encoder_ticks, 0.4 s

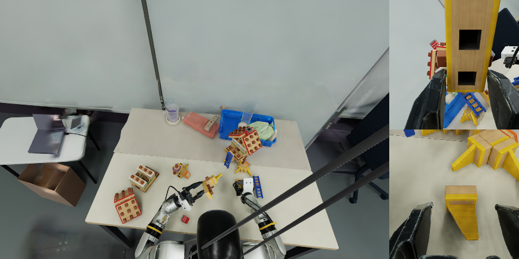R joints -14 -39 12 -7 50 35 -17, 370 -192 40, 86 6 -51, 8 -100 0, 55. L joints -9 35 -16 -13 -9 -31 -27, 266 26 215, 43 -84 33, -57 -54 -63, 31. Camera -103 78 1016, 66 -1 -75, 2 -100 3
1884,1599,2190,1970,2614,2450,1856,55,1941,2450,1869,1896,1941,1692,1736,31

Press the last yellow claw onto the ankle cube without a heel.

1843,1623,2217,2055,2580,2419,1890,55,1941,2450,1869,1896,1941,1692,1736,0
